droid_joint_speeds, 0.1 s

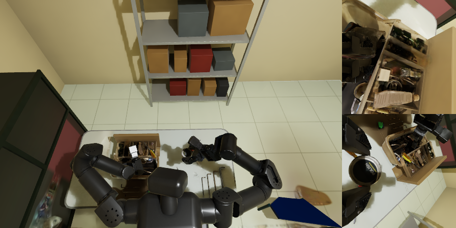R joints -53 -62 32 -136 -105 75 -17, 357 -95 274, 32 56 -77, 87 -50 0, 68. L joints -114 45 -159 -139 131 -42 72, 372 292 97, 43 39 -82, 40 -89 -21, 9. Camera -112 -24 1392, 57 2 -82, 0 -100 -2

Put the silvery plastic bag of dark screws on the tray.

[0.00, 0.00, 0.00, 0.00, 0.00, 0.00, 0.00, 0.31, -0.47, 0.12, 0.10, -0.24, 0.27, 0.29, 0.14, 1.00]
